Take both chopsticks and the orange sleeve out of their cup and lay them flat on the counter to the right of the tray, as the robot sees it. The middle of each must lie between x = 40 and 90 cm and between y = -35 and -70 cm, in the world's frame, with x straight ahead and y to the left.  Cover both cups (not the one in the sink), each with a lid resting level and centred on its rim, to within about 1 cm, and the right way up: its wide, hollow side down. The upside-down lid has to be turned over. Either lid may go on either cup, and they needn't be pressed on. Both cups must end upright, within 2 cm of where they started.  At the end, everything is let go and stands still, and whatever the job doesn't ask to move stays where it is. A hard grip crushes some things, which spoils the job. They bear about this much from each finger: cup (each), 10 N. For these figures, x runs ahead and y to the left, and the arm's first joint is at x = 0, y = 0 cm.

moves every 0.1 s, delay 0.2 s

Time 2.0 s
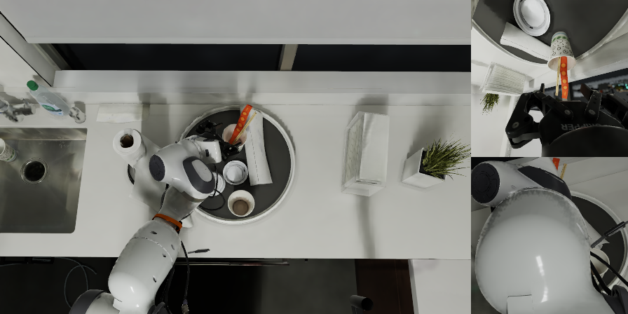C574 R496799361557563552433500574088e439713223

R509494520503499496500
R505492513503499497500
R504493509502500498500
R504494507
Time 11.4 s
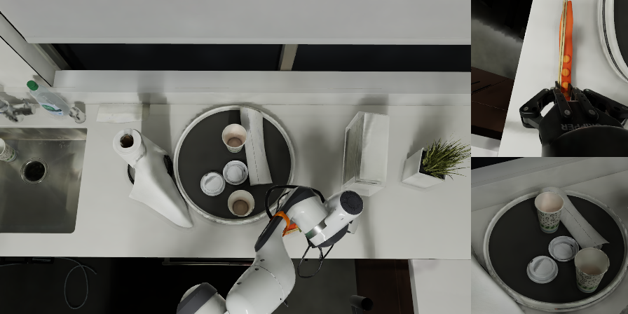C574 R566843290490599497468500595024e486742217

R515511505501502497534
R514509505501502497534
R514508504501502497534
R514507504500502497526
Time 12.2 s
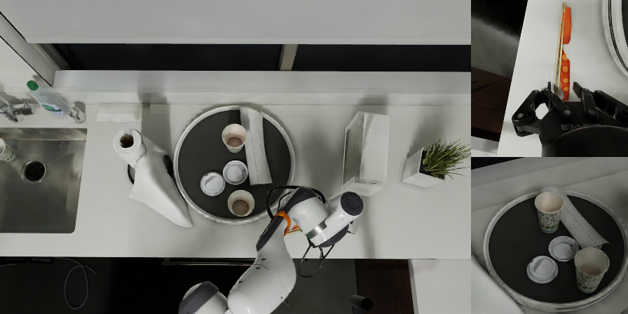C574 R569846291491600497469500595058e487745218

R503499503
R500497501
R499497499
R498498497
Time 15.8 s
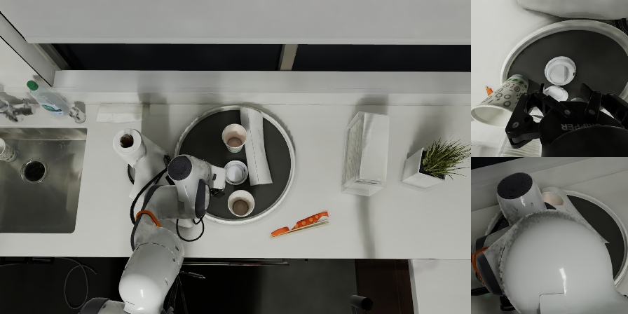C574 R478831327522597513447500585088e443710218

R495500495
R497498495
R498497496
R499496497
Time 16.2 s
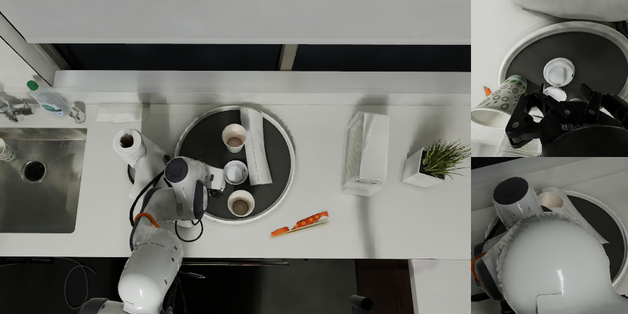C574 R477832326523596515446500584088e443709218

R500497499
hold
hold
R500502500
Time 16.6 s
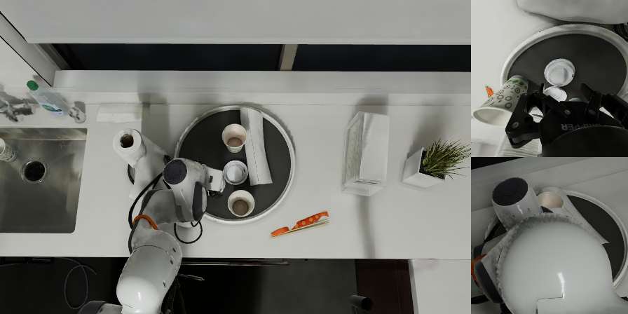C574 R477831326523596515446500584088e442708217

R500502501
R500502501
R501502501
R501502501
R500502501
R501502501
R501502501
R500502501
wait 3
R501500502
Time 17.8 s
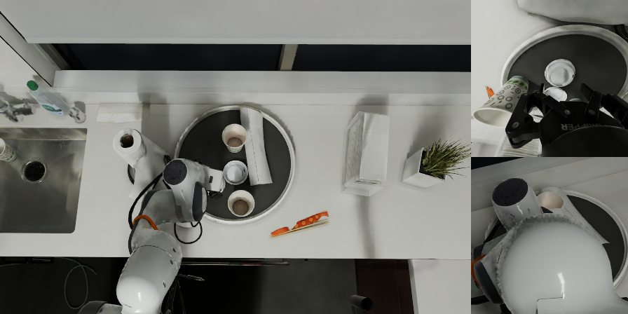C574 R477831325523596515446500584088e442708217

R501499502
R501499502
R501504502
R500509502
R500514502
R500517503
R501517503
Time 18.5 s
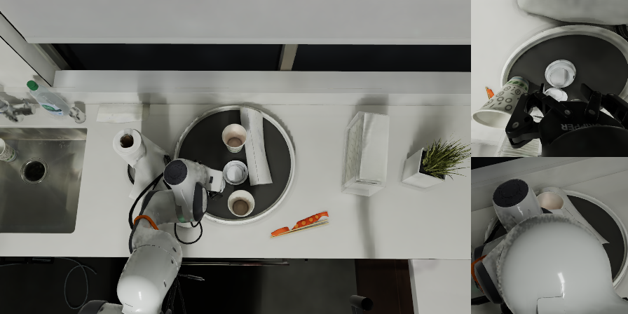C574 R476833325523596515446500584088e442709218

R502513503
R503510503
R504508503
R504508503
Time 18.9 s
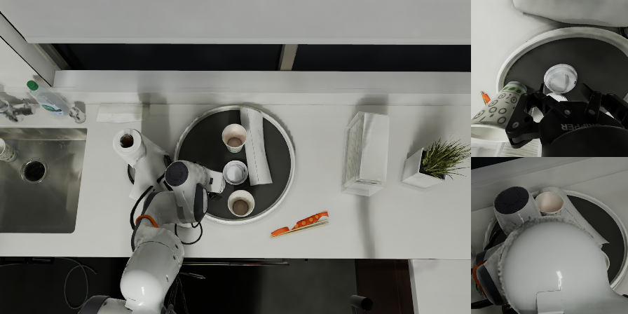C574 R476838325522596514445500584088e443711220

R504506503
R503506503
R503505503
R503503503
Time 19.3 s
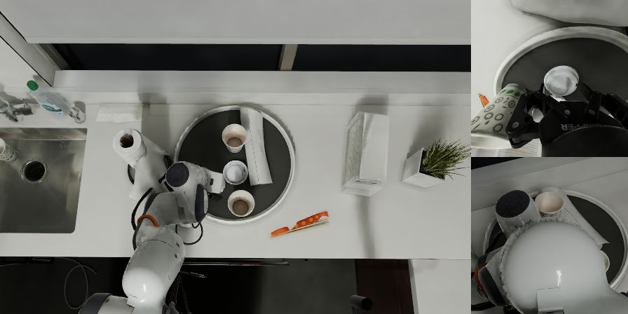C574 R476840325522596515445500584088e443712221

R503502503
R503500503
R503500503
R503500502
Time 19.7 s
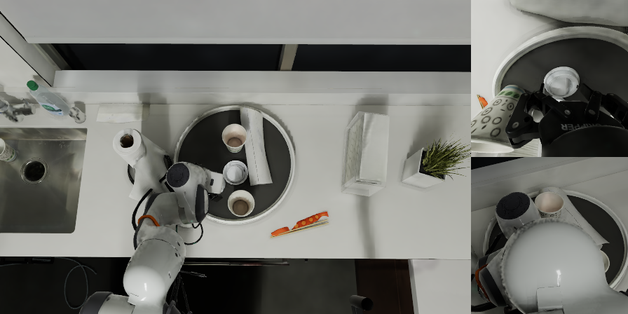C574 R476841325522596515445500584088e444712221

hold
hold
hold
hold
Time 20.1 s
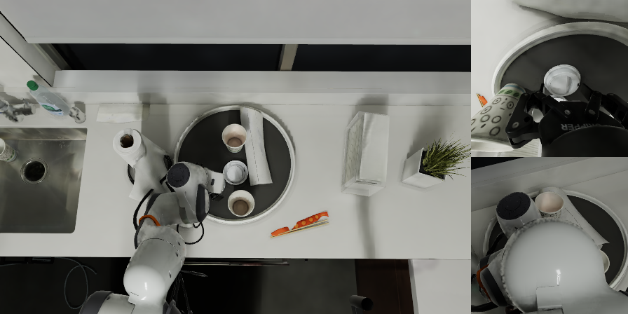C574 R477841326523596515446500584088e443712222

hold
hold
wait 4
R499500500500500500460
R499500500500500500460
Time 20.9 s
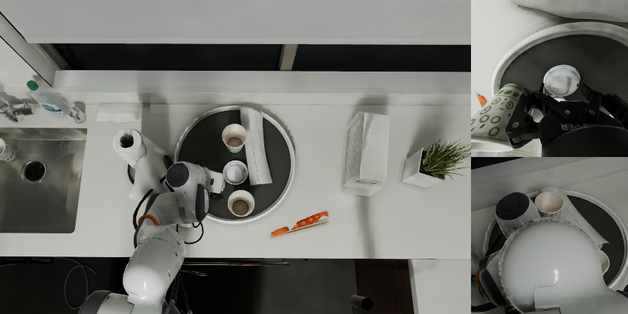C574 R477841326523596515446500584088e443712222

R499500500500500500460
R499500500500500500460
R499500499500500500460
R499500499500500500460
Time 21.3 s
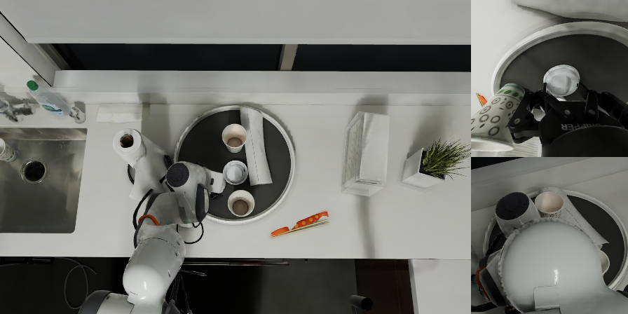C574 R477841326523596515446500584077e443712222

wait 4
R498498498
R497495497
R496489497
R497483497
R497467497
R497452497
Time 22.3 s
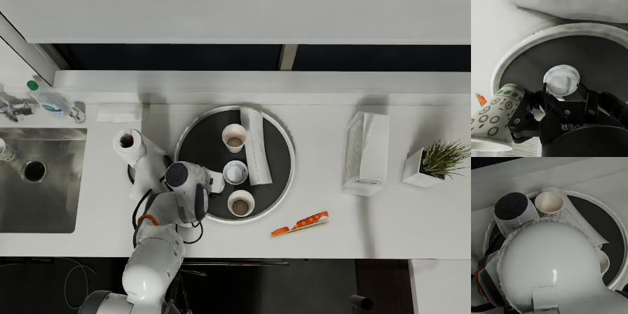C574 R476840326523596516445500584077e443712221

R499433501
R500419505
R506415518498499502490
R512417529497499502490
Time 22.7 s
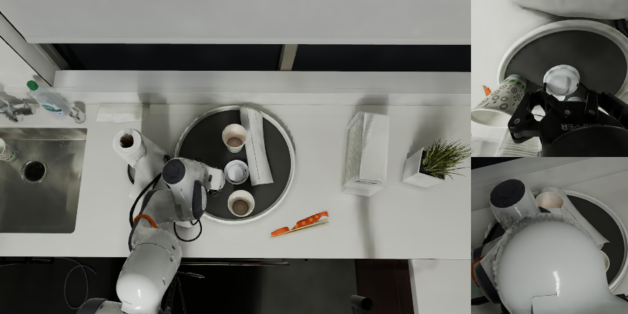C574 R477826328526595517447499585077e441708217

R521433544497498503490
R529449557497498503490
R534472566498497504490
R538492572498497504490
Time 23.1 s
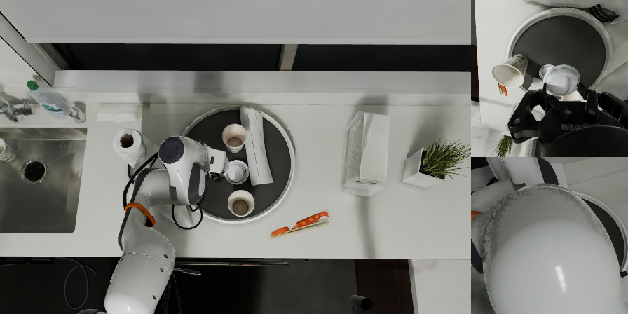C574 R483801338527595516448500586077e441708216

R536509567498497504490
R532517561498497504490
R522519547498497504490
R514516535499496504490
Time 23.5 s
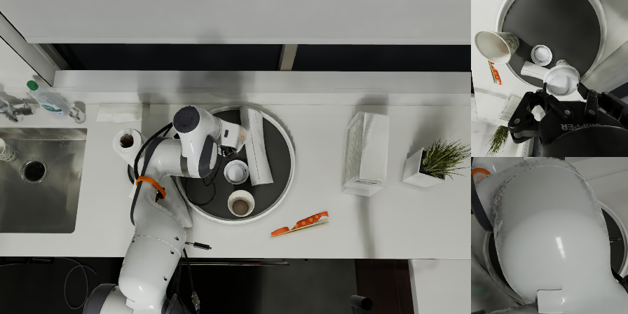C574 R494798354527595515449501586077e445720228

R506509522499496504490
R502503513499496504490
R500498507499497504490
R498496504499497505490
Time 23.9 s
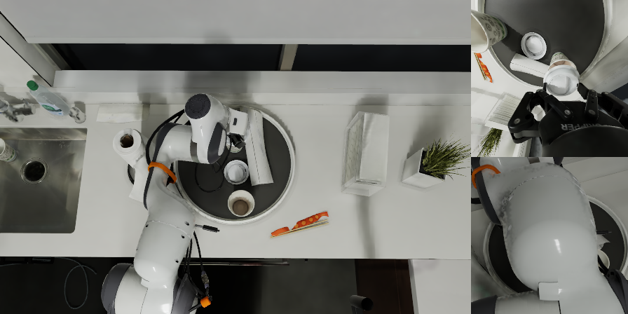C574 R498803362528595515448502586077e448731236

R497497502499497505490
R497499501499496504490
R499500501499497503490
R500501500499498502490
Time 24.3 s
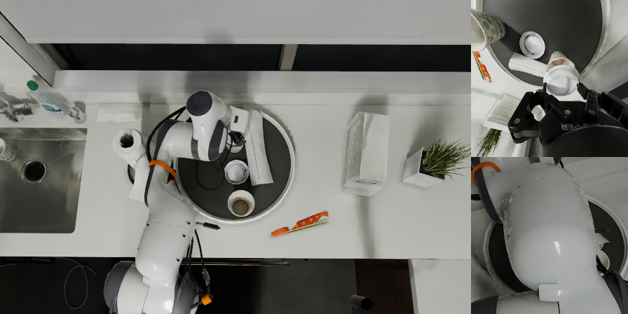C574 R497802363526596515448501585077e449734237

hold
hold
hold
hold
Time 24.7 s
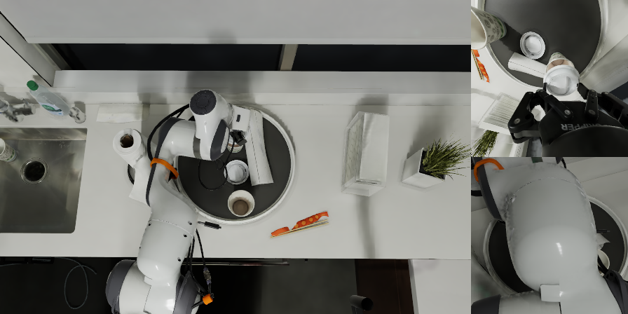C574 R497802363524596514446501584077e449735238

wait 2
R498504500
R498509500
R499515500
R499518500
R500518500
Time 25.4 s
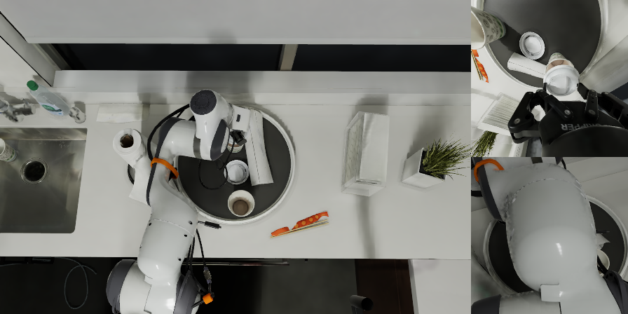C574 R497804363523596514446501584077e449735238

R500514501
R500512501
R500511500
R500511500
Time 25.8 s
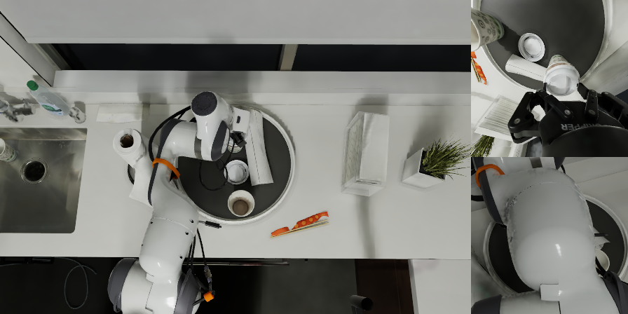C574 R497808363523596513446502584077e450737239

R500509500
R501509500
R501508499
R501506499
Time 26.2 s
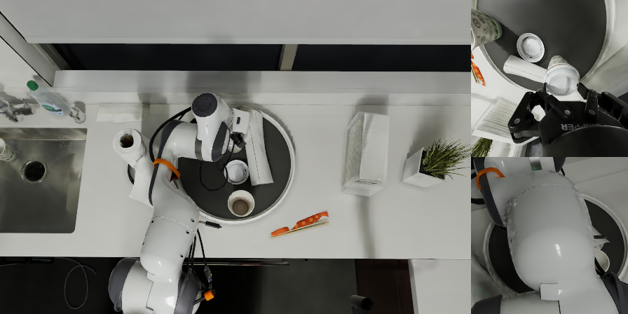C574 R497810363523596513445502584077e450737239

R501505499
R501503499
R501503499
R501502499
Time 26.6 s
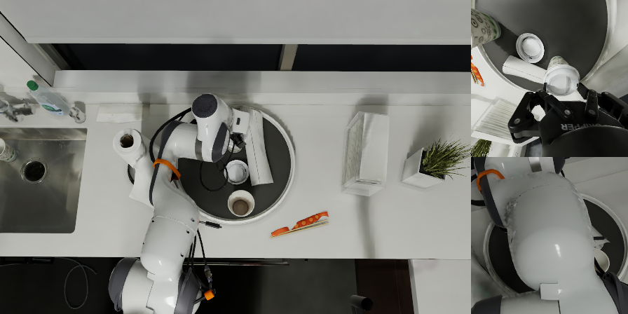C574 R497811363523596513445501584077e450738239

R501502499
R501502498
R501500497
R501498496
R501496496
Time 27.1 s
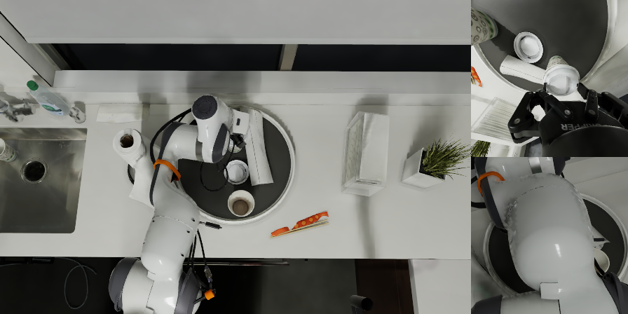C574 R497813364523596515445500584077e450737239

R500497497
R500498498
hold
hold
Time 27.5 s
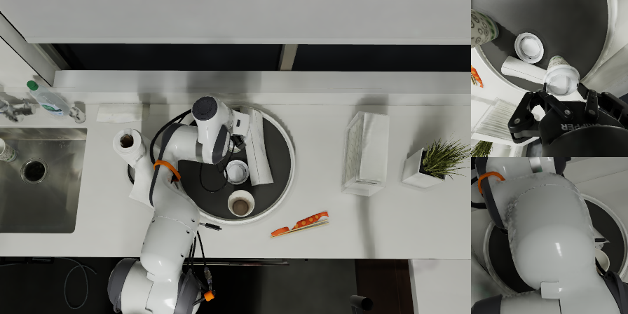C574 R497812363523596515446500584077e450736238

hold
hold
hold
R501500501500499499514
R501500501500499499511
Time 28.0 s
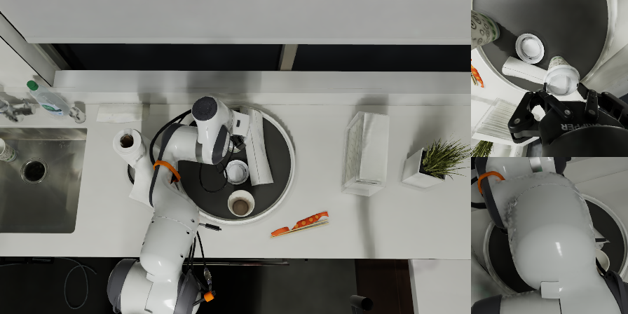C574 R497812362523596514446500584077e449736238

R501500501500500500511
R500500501500500500506
hold
hold
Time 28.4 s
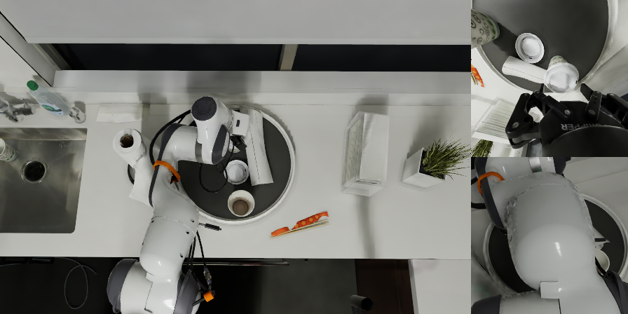C574 R497812363524596515446500584088e449736238

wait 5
R500492500
R501485499
R501472489501502498500
R501462477502503496500
R502471460505510489482
R500484454506512488482
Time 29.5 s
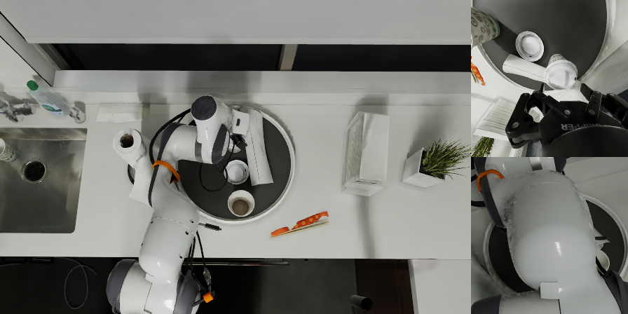C574 R498807363526595516447500585088e448732236

R497501436508518481485
R493509442507515486495
R492525436507517482468
R491523447505512488468
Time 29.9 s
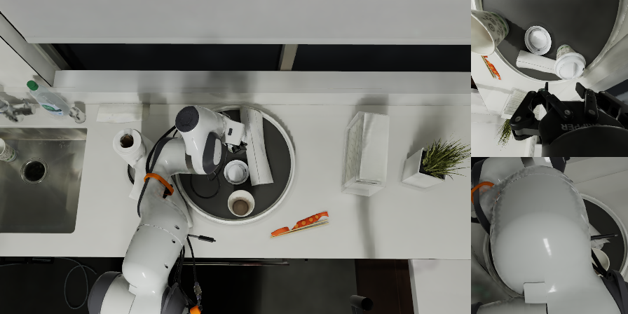C574 R501802353546587518461502592071e442720229

R494531444506515484470
R494525456506512488480
R496534457506513486472
R496543459505514484482
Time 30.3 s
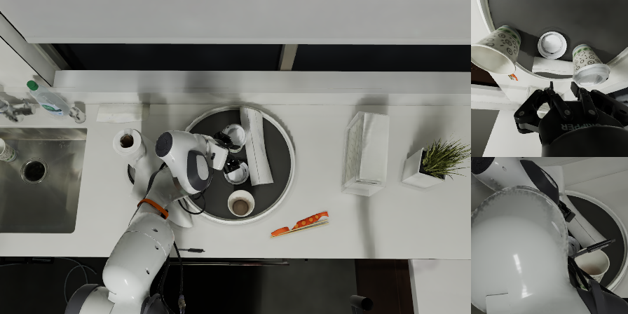C574 R501810339563576514476502597039e434714225

R497547466504512486483
R497549475502509489492
R499539486501505494500
R502528493500503496500
